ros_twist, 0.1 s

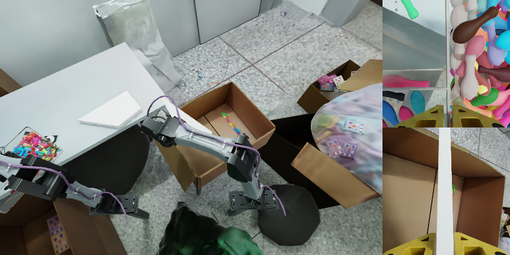R 294 3 201, 69 -20 -70, 50 -56 66, 9. L 122 652 195, 13 23 -97, 85 -53 -1, 2. Camera -127 -48 988, 46 0 -89, -3 -100 -2

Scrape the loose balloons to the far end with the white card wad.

right_twist: {linear: {x: 0.011, y: 0.219, z: -0.002}, angular: {x: -0.38, y: -0.35, z: 0.64}}
right_gripper: {position: 0.000}
left_twist: {linear: {x: 0.000, y: 0.000, z: 0.000}, angular: {x: 0.00, y: 0.00, z: 0.00}}
left_gripper: {position: 0.000}
